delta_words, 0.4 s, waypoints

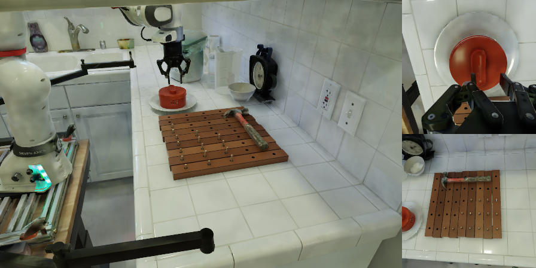R -111 386 1068, 0 100 -3, 99 0 17, 46. Camera 500, 0 52 86, 100 0 0

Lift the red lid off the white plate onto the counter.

R left 16 down 10 away 4 tipaway 1 close 1
